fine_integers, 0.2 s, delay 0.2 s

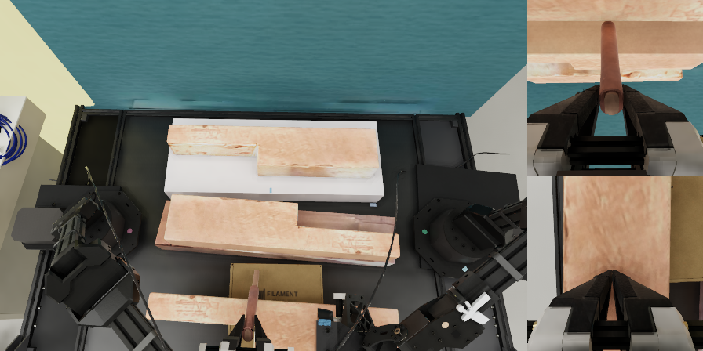R -228 -87 158, 1 50 -87, 100 -4 0, 0. L -208 55 237, 72 -1 -69, 2 100 1, 17. Camera -182 29 915, 35 1 -94, 2 -100 0
-22753,-8698,15806,-19651,-18917,-5212,0,-20762,5549,23748,209,23373,-11,1719

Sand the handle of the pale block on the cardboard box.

-22517,-9335,14426,-19923,-19195,-5100,0,-20797,8983,23180,351,23861,42,0
